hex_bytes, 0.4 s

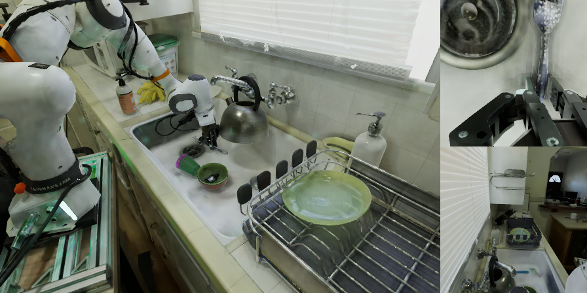R -69 669 943, 12 99 4, 60 -11 80, 21. Camera 682, -3 58 81, 100 5 0

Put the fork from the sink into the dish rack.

7DD67443F7E97E98A7FFE
